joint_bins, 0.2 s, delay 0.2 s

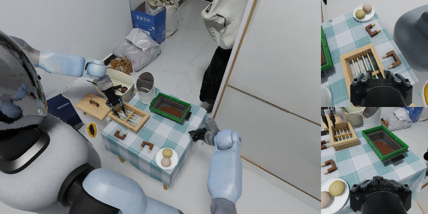R joints -30 34 -8 83 24 -21 -55, 524 -228 94, 29 63 -72, 91 -42 0, 1. L joints -31 -38 88 -90 -29 -2 53, 432 154 85, -11 -44 -89, -91 40 -9, 34. Camera -26 -387 1001, 53 33 -78, 52 -86 0

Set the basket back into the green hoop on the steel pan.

128 128 128 128 128 128 128 5 130 134 127 123 121 136 122 85
